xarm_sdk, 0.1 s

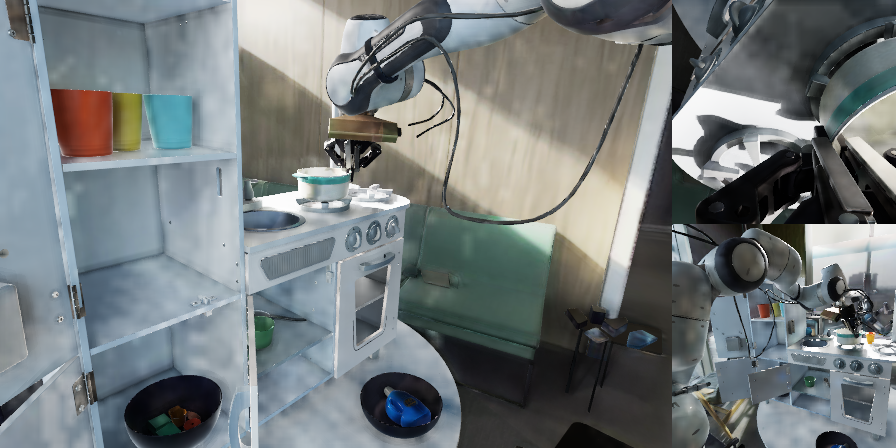R 735 -180 527, 34 -24 -91, 65 76 4, 6. Camera 46 472 672, 72 -64 -27, -66 -75 4
arm.set_servo_cartesian([734.8, -180.1, 527.1, 177.7, 24.5, 138.8])
arm.set_gripper_position(60)

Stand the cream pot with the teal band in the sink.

arm.set_servo_cartesian([731.7, -180.1, 526.3, 178.1, 24.0, 139.0])
arm.set_gripper_position(1)
